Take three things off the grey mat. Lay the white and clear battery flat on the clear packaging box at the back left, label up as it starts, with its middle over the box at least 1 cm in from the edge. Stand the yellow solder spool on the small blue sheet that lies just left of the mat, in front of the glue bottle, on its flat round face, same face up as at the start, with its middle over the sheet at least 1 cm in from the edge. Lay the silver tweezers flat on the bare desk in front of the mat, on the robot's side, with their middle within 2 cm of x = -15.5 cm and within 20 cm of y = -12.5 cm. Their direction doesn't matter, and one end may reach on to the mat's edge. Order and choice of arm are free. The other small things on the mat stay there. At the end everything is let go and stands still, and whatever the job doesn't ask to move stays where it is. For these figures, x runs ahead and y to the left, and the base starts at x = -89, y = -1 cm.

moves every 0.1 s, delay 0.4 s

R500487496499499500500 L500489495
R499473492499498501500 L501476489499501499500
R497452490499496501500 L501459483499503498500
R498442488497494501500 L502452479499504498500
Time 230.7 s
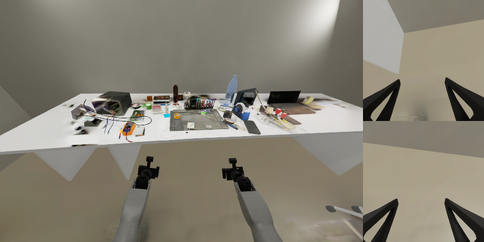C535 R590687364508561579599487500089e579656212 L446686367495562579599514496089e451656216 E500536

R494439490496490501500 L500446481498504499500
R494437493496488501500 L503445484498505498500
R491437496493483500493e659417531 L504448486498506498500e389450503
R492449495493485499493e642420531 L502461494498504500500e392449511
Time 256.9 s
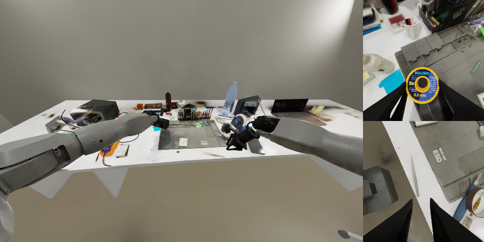C536 R569620355453587518535500594033e666564264 L471626413526574562592500462053e397571290 E500536

L489509505e502508499
L501516500
L503520496
L504515497
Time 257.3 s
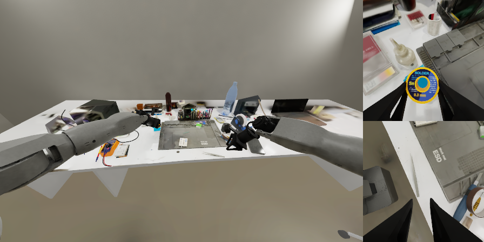C536 R569620355453587518535500593033e666564264 L455628417524574562593501463053e394570287 E500536

L503506499
L502502502
L502501501500500500519
L503501500500500500519
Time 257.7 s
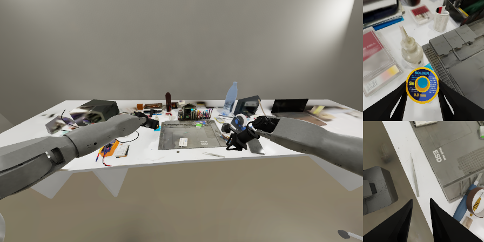C536 R569620355453587518535500594033e666564264 L453632418524574563593500464053e394573287 E500536

L503500500500501500513
L503501500
L503488498
L503474496
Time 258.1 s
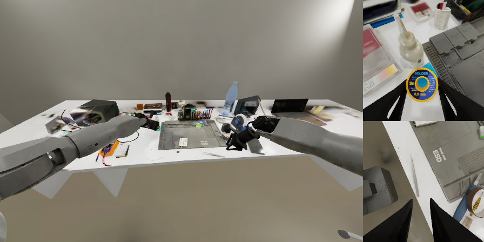C536 R569620355453587518535500593033e666564264 L453634418524574563593500464064e395573287 E500536

L515467487500498500500
L523462481500496500500
L532479475499497499500
L533495474499498500500
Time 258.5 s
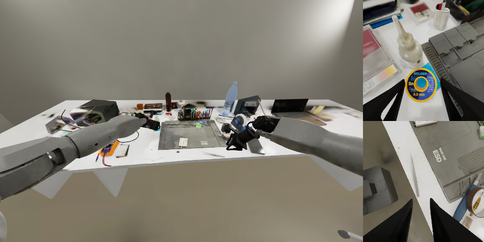C536 R569620355453587518535500593033e666564264 L454633417525574562593500463070e394573287 E500536

L532504475498497500500
L523506482
L524501484499499500500
L527498482500497500500
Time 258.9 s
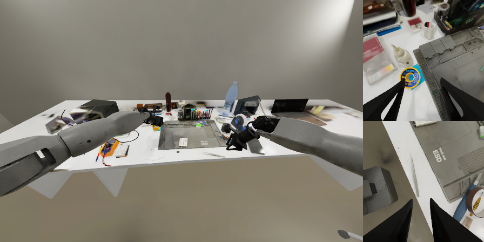C536 R569620355453587518535500593033e666564264 L463620411521574564595501469070e392571285 E500536

L535497477500497499500
L529501483
L527503483499499500505
L526501481499496500505
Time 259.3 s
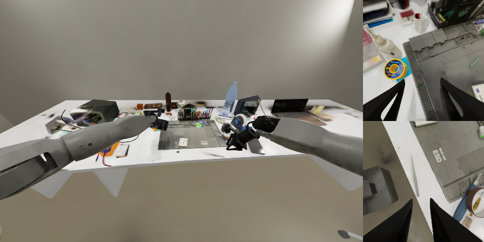C536 R569620355453587518535500593033e666564264 L471622404516575564597501474070e393573286 E500536

L534500476499497500500
L528499483
L529499483499499499500e509495509
L528499481499497499500e511494511
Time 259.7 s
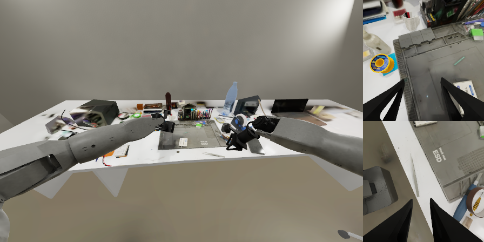C536 R569620355453587518535500593033e666564264 L481621397514575565598501479073e396575287 E500536

L532497479499497500500
L527494486
L527501486500500500500
L521507486500498500500e510480513
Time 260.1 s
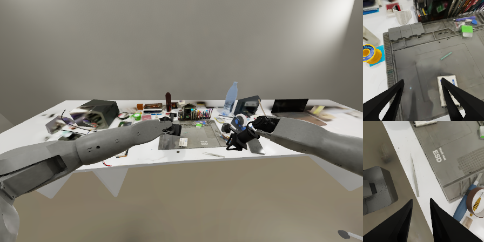C536 R569620355453587518535500593033e666564264 L491623390511576564599500483074e399576290 E500536

L519507487
L519497492501499500500
L517493496e511472514
L511497498
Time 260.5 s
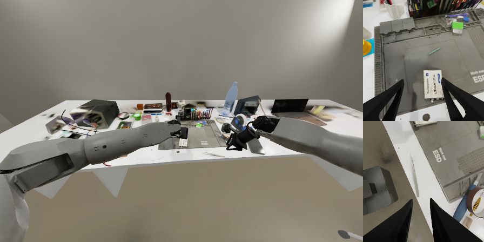C536 R569620355453587518535500593033e666564264 L500624383509576564599500487074e403574294 E500536

L507500500
L503507498
L502510497
L501510498
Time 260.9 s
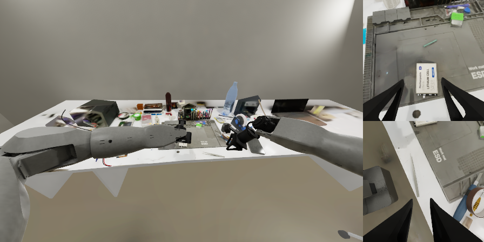C536 R569620355453587518535500593033e666564264 L506627380507577564599500489074e406566298 E500536

L502509499e502511499
L503507499e503511499
L502506498
L501504498
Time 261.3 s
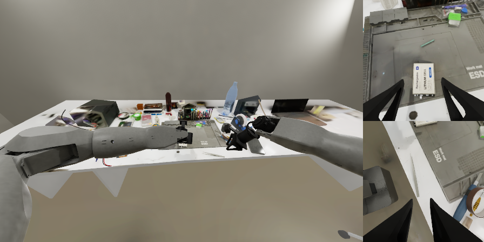C536 R569620355453587518535500593033e666564264 L507629379507576564599500489074e407566299 E500536

hold
hold
hold
hold
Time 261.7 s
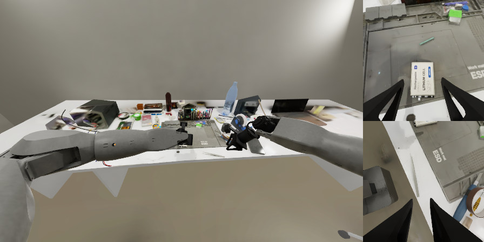C536 R569620355453587518535500593033e666564264 L507631379508576565599499489074e407569298 E500536

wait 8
L500498500
L500498500
L500498500
L500498500
L500498500
L500498500
L500498500
L500498500
hold
L500498500
L500498500
L499500502500499501500
L499502504500499502500
L500503505501499503500
L500501506
L502498505
L501500504
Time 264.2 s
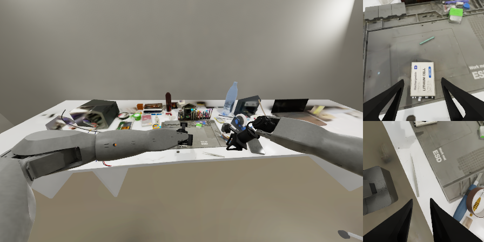C536 R569620355453587518535500593033e666564264 L507632379507576564599501489074e408569299 E500536

L500502501
L501502501e500511497
L501505500e500514497
L500508498
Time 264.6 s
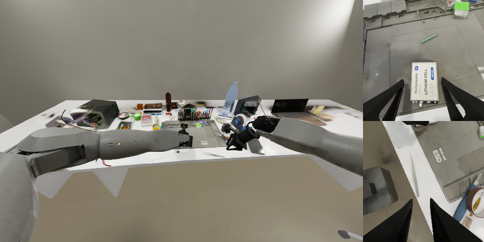C536 R569620355453587518535500593033e666564264 L507635381504576565599504490074e410568300 E500536

L498509498
L498506500
L497507500
L500500500500500500500
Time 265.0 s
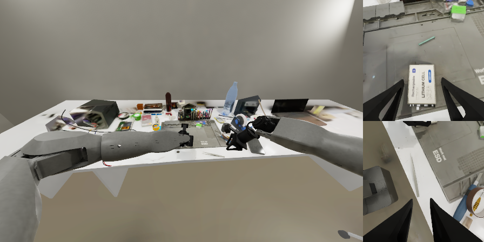C536 R569620355453587518535500593033e666564264 L508636381505575565599502489074e410571299 E500536

hold
hold
hold
L500499500500500500494
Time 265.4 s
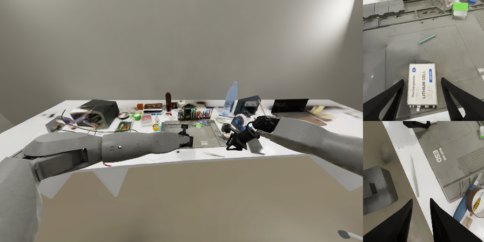C536 R569620355453587518535500593033e666564264 L508637381505575566599503489074e410572299 E500536

L500497500500500500494
L499497500500500500488e499504498
L498497500500499500488e499504498
L499499499500500500488
L500497500500500500488
L500497500500500500488
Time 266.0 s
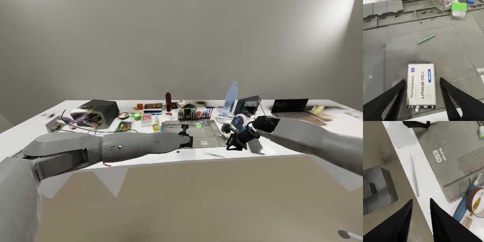C536 R570620355453587518535500593033e666564264 L508637381506575566599502489067e410572299 E500536

L499497500500500500488
L499497500500500500494
L500497500500500500494
L500492500500500500494
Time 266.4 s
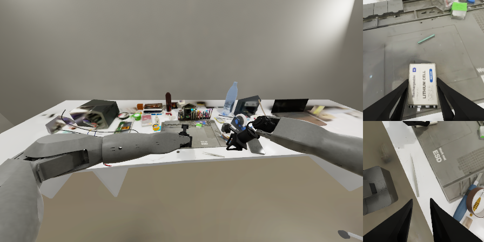C536 R569620355453587518535500593033e666564264 L508637381505575566599503489055e410573299 E500536

L500488500500500500504
L500473501
L501459502
L503462505
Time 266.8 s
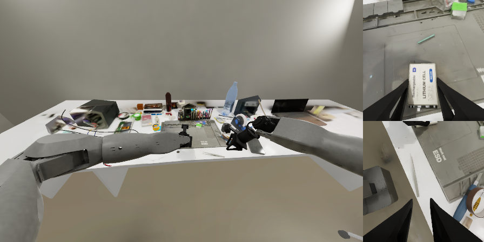C536 R569620355453587518535500593033e666564264 L508637381505575566599503489055e410572299 E500536

L502472508504500499500
L501491503
L499501499
hold
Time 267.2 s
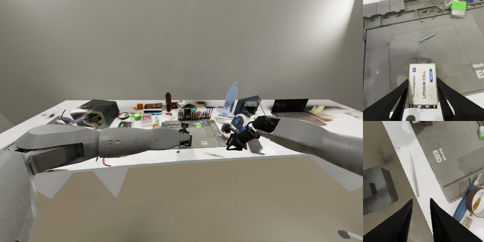C536 R569620355453587518535500593033e666564264 L508631380505577564599503489055e410565301 E500536

L500496501
L500497501
L501497501
L501497500
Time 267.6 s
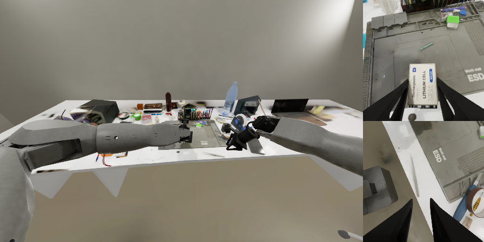C536 R569620355453587518535500593033e666564264 L508627381505576565599503489055e409561301 E500536

L501497500
L501498500
L500498500
L500498500
L500498500
L500498500
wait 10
L488492505499501499500
L477487509499502499500
L464483515499501499500e474512480
L460482518500500499500e474517478
L459490516499501499500e475516478
L466506506497500501500
L468505508
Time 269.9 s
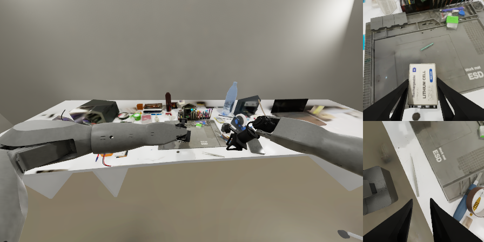C536 R570620355453587518535500593033e666564264 L505624382508576565599501486055e406561299 E500536

L471498512499501500500
L465494515499502500500e485505485
L468494514e488507487
L466501512
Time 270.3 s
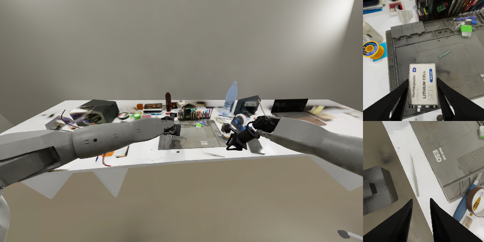C536 R569620355453587518535500594033e666564264 L490620388509576564599501486055e397566291 E500536

L466510509
L464504512499501500500
L471499511
L466498512e491502490
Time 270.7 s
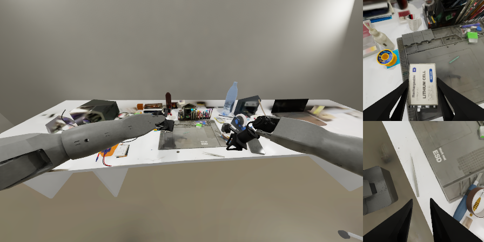C536 R570620355453587518535500593033e666564264 L480617394511575565599500483055e393567287 E500536

L467498513500501501500e492502490
L463500515
L470504509
L468502510
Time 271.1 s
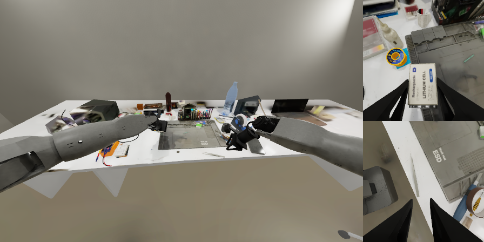C536 R570620355453587518536500593033e666564264 L469619397512576563598500482055e389567283 E500536

L468500513500501500500
L464500516
L469498512
L472497516
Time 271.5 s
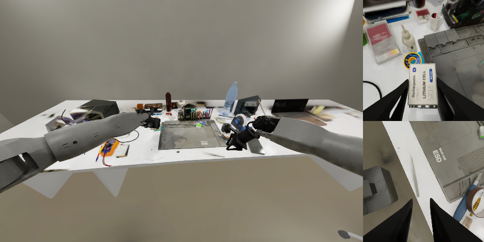C536 R570620355453587518536500593033e666564264 L458619402512576564598500481055e387567281 E500536

L475499522499501500500
L471500528
L481498520
L489498522500501500500
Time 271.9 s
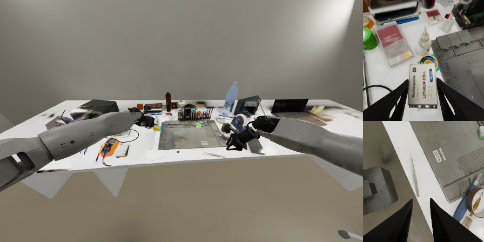C536 R570620355453587518535500593033e666564264 L446619407513576564598500480055e386566280 E500536

L492500529
L487501536
L492498526
L495498526
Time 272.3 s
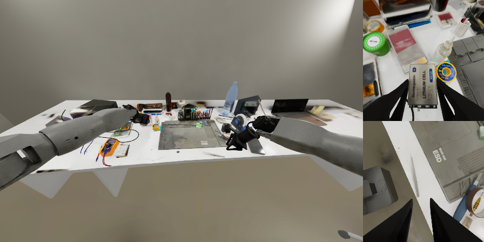C536 R569620355453587518535500593033e666564264 L437620416514576563598500479055e388566282 E500536

L495500531
L490501538500500501500e536505527
L498498527e528506520
L501510522
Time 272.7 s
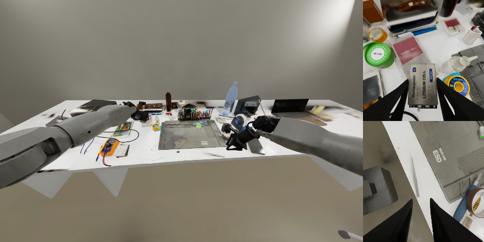C536 R570620355453587518536500593033e666564264 L433621427515576563597499478055e395566290 E500536

L500524521
L493522516
L502519506
L508517501
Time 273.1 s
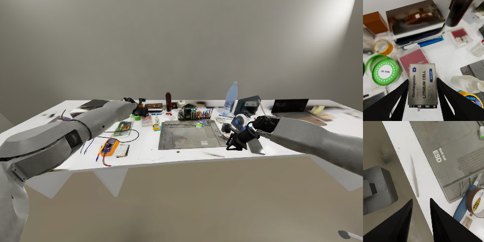C536 R570620355453587518536500593033e666564264 L429620438514576564597501478055e405567297 E500536

L500513500
L498510499
L497507499e503508499
L498504500e503507499
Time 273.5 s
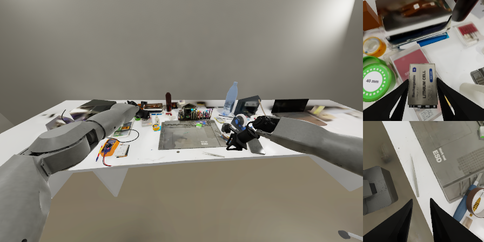C536 R570620355453587518536500593033e666564264 L429629444515577562597500476055e415571302 E500536

L500505499499500500515
L500506498499501500515
L501502499500501500511
hold
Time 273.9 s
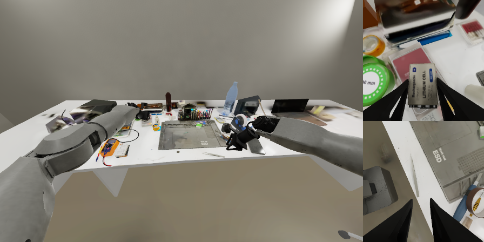C536 R570620355453587518536500593033e666564264 L428632444515576563597500477055e416573303 E500536

L499488499
L499476499
L498458493
L492443488
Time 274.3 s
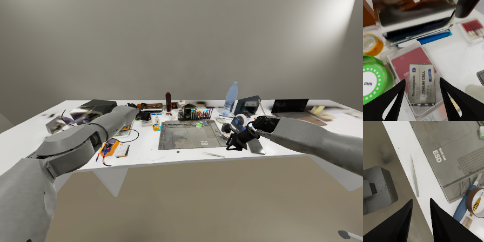C536 R570620355453587518536500593033e666564264 L428633444515576563597500476068e416573302 E500536

L489449486
L487463487
L491483491
L498497495
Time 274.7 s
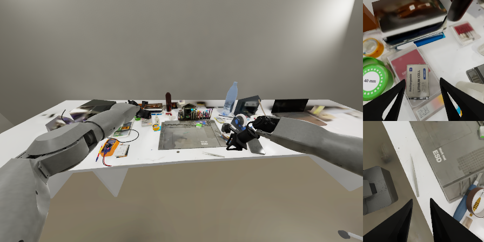C536 R570620355453587518536500593033e666564264 L431625442516577562597500475068e412571301 E500536

hold
L502500500
L502500499
hold
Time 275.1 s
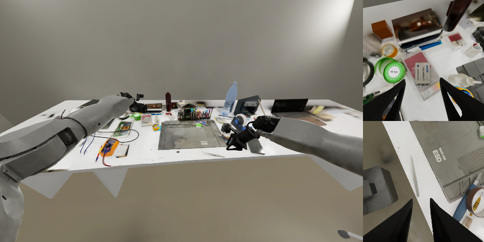C536 R569620355453587518535500594033e666564264 L426612438515576563597500476068e403565296 E500536

hold
hold
hold
hold
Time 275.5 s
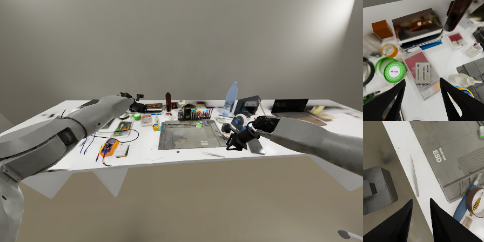C536 R570620355453587518536500593033e666564264 L427612438515576563597500476068e403565296 E500536

hold
hold
L500498500
hold
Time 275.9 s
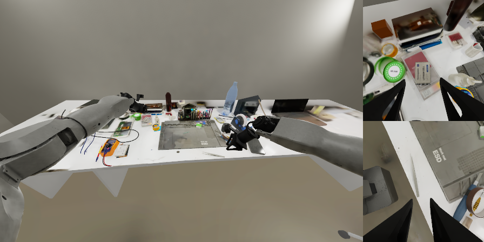C536 R570620355453587518536500593033e666564264 L427612438515576563597500476068e403565296 E500536

L500498500
L500498500
L500498501
L500498500
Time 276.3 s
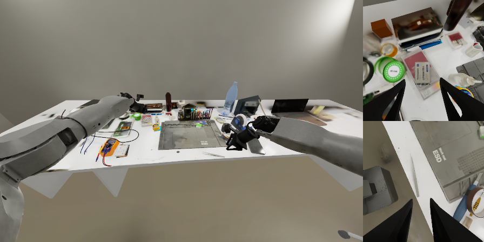C536 R570620355453587518536500593033e666564264 L427612438515576563597500476068e403565296 E500536

done
